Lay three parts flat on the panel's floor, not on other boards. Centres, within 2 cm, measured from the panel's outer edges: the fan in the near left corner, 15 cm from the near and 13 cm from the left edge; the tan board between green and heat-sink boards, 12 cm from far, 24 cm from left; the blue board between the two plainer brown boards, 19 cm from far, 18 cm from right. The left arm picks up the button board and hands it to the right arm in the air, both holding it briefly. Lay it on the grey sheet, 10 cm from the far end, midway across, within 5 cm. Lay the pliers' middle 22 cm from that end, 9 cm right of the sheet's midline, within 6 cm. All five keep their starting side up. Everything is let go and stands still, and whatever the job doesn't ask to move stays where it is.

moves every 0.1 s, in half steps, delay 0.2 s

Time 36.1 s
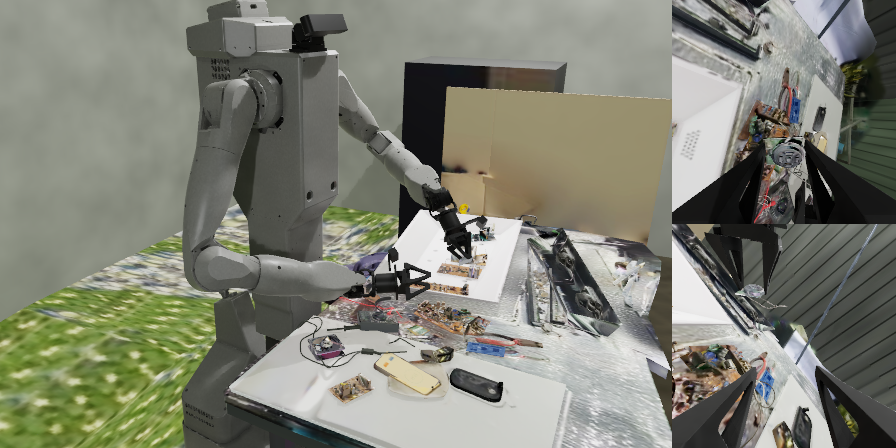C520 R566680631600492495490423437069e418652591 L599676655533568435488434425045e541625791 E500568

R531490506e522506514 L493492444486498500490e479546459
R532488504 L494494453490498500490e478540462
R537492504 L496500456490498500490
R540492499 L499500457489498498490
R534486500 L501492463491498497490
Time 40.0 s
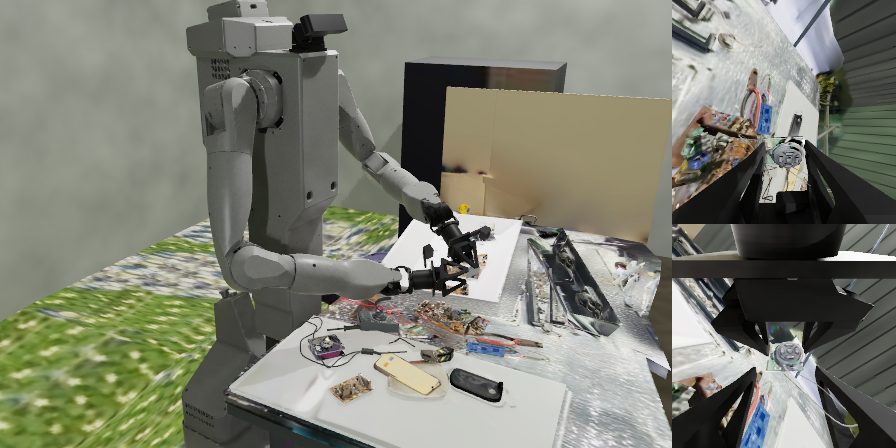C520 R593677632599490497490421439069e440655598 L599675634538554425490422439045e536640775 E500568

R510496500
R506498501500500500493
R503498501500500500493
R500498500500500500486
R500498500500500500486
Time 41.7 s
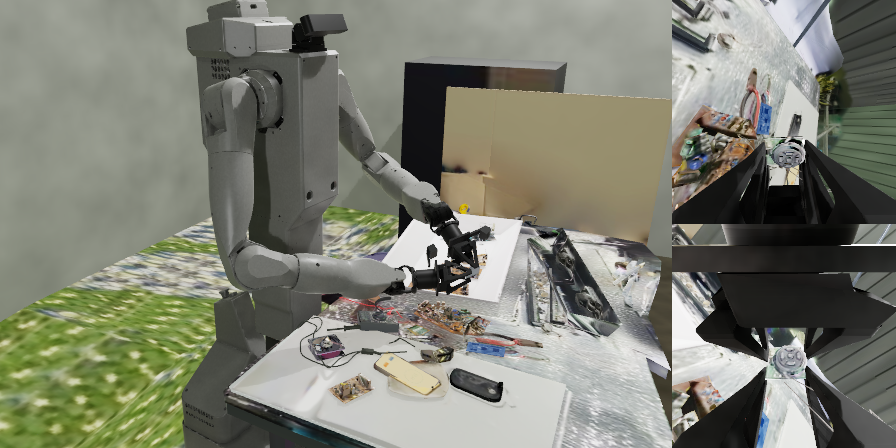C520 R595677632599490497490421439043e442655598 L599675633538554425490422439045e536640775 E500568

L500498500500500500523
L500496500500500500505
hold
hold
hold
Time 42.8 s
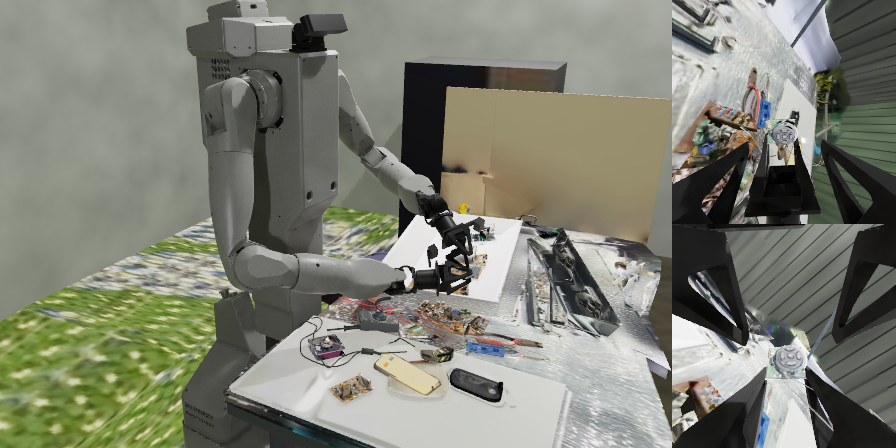C520 R596677630600491496491423437043e442654598 L594669640538553424488422439087e535636782 E500568

R498508423515504507490 L476492500503514493500
R499508428516504509490 L473498489501516492500e501496502
R497514429517504510490 L472502481503520491500
R496514425520506511490e485496493 L477506477503520491500
R496510449512504506490e487498499 L490500482501514494500
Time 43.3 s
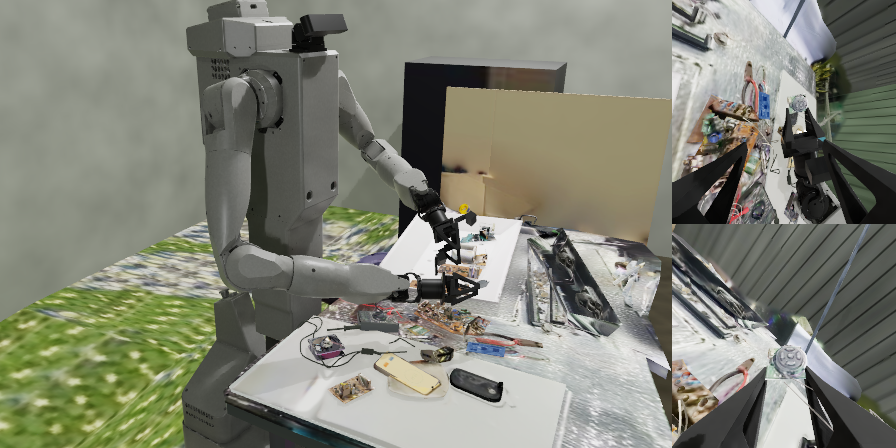C520 R596678611600499492493432427042e439653593 L587667642532553421475424439089e536631788 E500568

R496512452512506506490 L491500484500514493500
R493528451518504512490 L484502480501516492500
R494528429524506513490 L477506477503520491500
R494514443513504508490 L487500482501514494500
R496512445512504506490 L490498482501512494500
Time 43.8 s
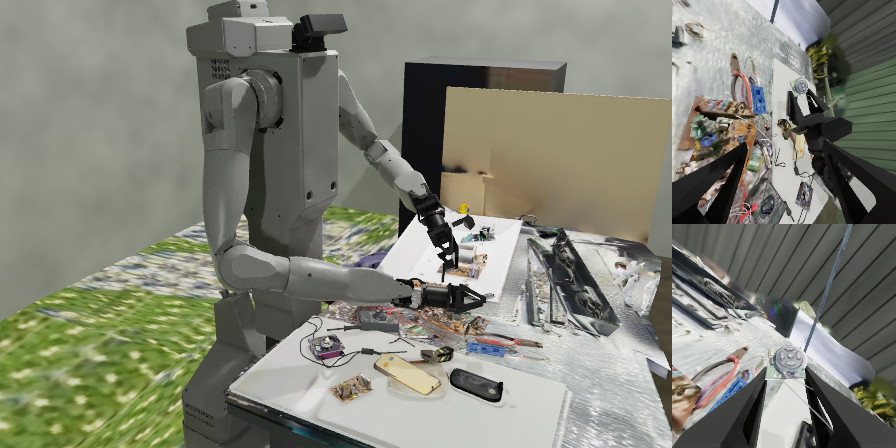C520 R597681597599508488495443418042e438652591 L583669637524553419462428442089e539631786 E500568

R498518441517504510490 L482504478501516492500
R501516428522506511490 L477506474501520492500
R499508447513506508490 L485502481501514494500
R498510445512506506490e502498499 L489498484500514493500
R498518441517504510490 L484502480501516492500
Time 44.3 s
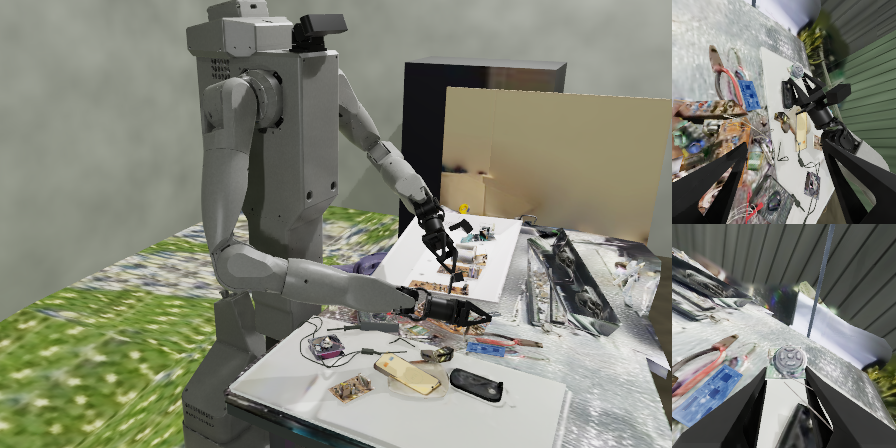C520 R596685581597517486495456410042e438651588 L578671633516553417450432447089e541632783 E500568

R499520428522506511490 L478506476503520491500e505510479
R498516452513504508490 L486500480501514494500
R499512450513504508490 L484500480501512494500
R500512437518506509490 L481504479501516492500
R501512421520508511490 L478506476501520492500
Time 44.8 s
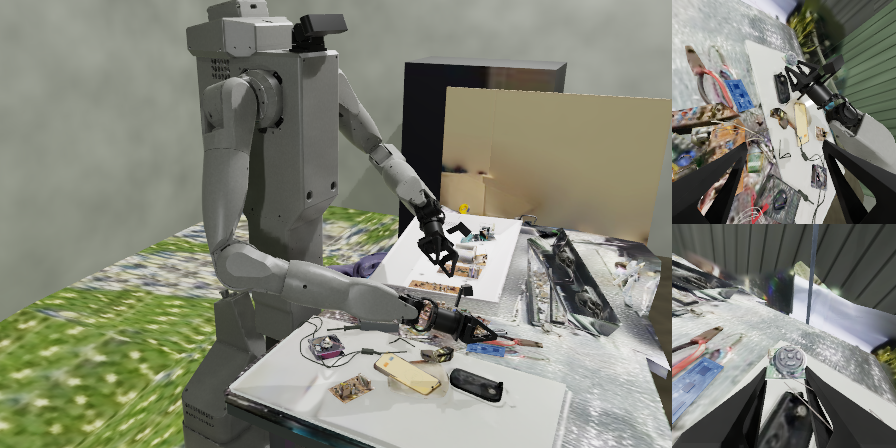C520 R596689568595527485494469405042e439650587 L575672628509554416439437453089e543633779 E500568

R500508441513506508490 L487500482501514494500
R502508450513504508490 L489498481501512494500
R500514444518504509490 L482502478501516492500
R499520425521506512490 L476506476503520491500
R502506443512506506490e522494497 L485500481501514494500
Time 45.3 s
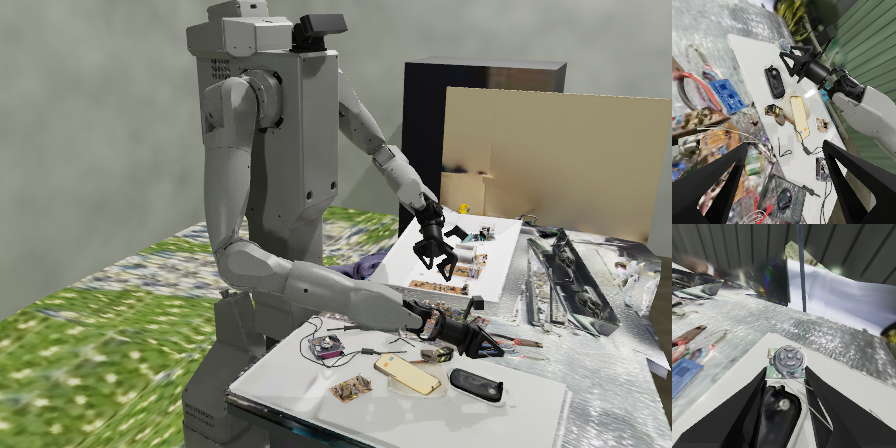C520 R597692554592536486492483402042e443647584 L571674624502555417429442460089e546634776 E500568

R505506448511504505490e526494499 L488498479501514494500
R504522453516504506490 L480506478503520491500
R501534453517504510490 L477504474503520491500
R502534443512504506490 L477500470500522490500
R505536441508504504490 L474504467502526489500
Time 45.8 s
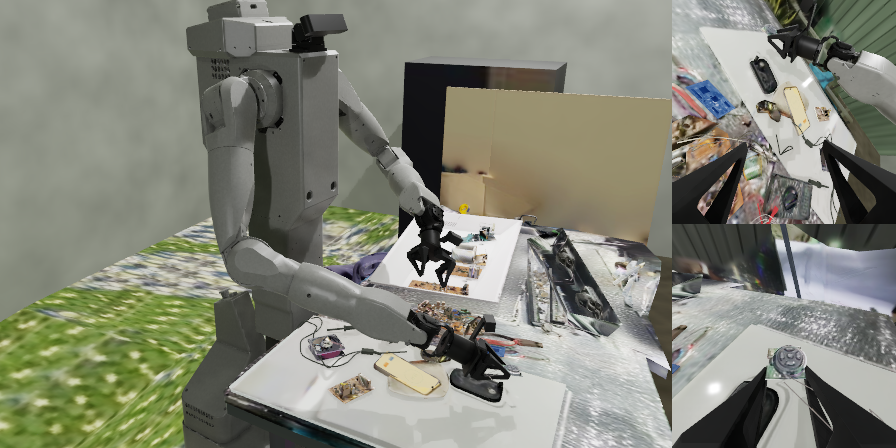C520 R596697539589544488489496401042e449645582 L565676619494558419419449470089e549634770 E500568

R504526453504504502490 L483504475503520491500
R504534471 L482500471502520489500
R506544474 L472506466504526488500
R503556473 L468508461505530487500
R505546482 L469500456502530486500
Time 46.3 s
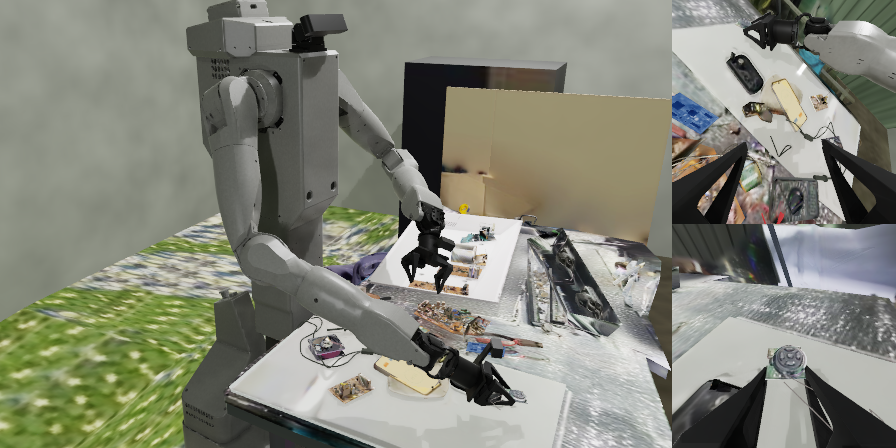C520 R596705527588547488487500401042e458642581 L559678613484561422410458486089e554635763 E500568

R507530493 L472500456501530484500
R507520500 L473504458503530483500
R505512504 L471504459504530485500
R503510505 L471502459504530485500e543476436
R501506504501498502523 L472502456504530485500e544472433
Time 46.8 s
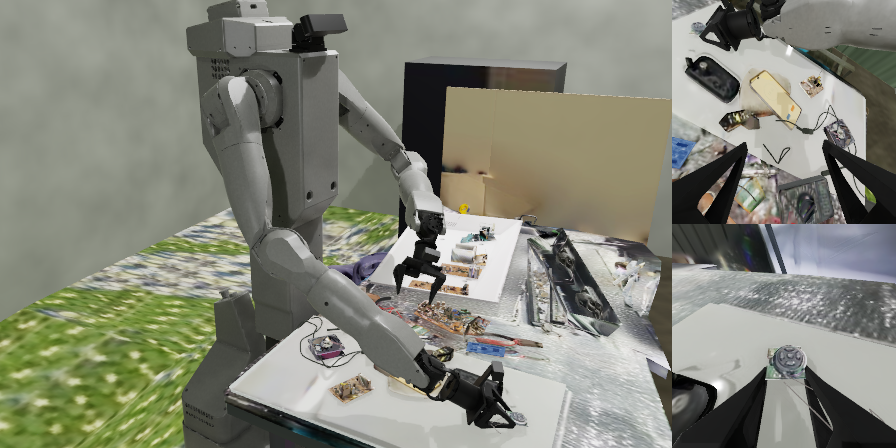C520 R596715523587547488486500401042e468639583 L550682604472567431405470510089e561633750 E500568

R501502504501498502523 L475500457503530483500
R501500504500500500517 L477498453501530484500
L469500456502530486500
R499502506 L468504457503530483500
R498502504 L468502457503530483500
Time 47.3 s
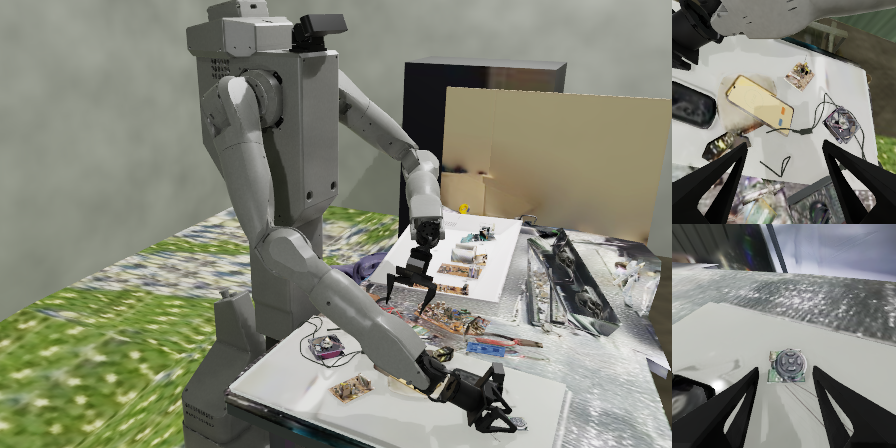C520 R597716523587547488486501401063e469639583 L542685596464573442408481534089e569629735 E500568

R495484503 L468500457504532485500e528464417
R491468504 L471500455504530485500e525460414
R484446501500498503500 L474496452501530484500
R473440492500500507500 L472496453501530484500
R473458489 L480496468500520490500
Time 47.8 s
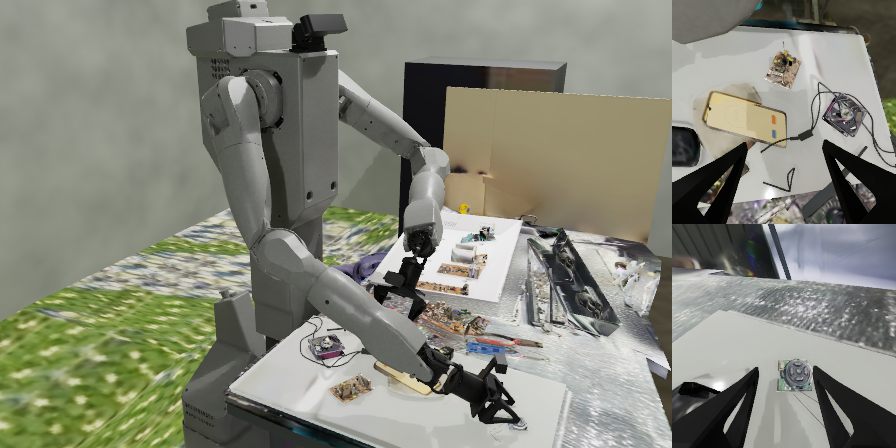C520 R598710525588547489488501401063e466640582 L533690588461581457418491557089e574623717 E500568

R478452493499500506500 L482498474501516492500
R481446501501502509500 L475506478503518493500
R484438509503498508500e462502490 L480510478503520491500
R484432499501500509500e469498487 L477500467501520492500
R483432500501500512500 L473496465501520492500e480500450
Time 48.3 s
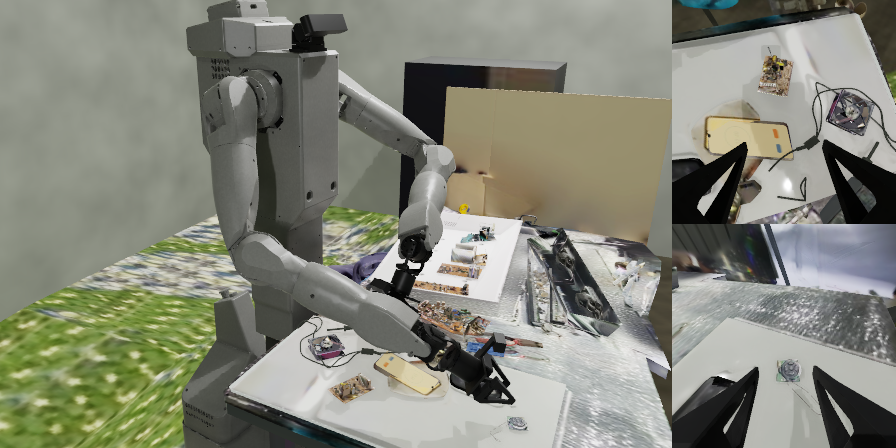C520 R594696524585552489487501401063e454640577 L528692582461585465429497570089e575618703 E500568

R482434503501500512500 L476498466501518492500e475508454
R483430500500500510500 L469510470503512493500
R483428497500500510500 L465512468502510496500
R484428499501500512500 L469510466502510496500
R485432496500500510500 L468506454502508499500e460518453
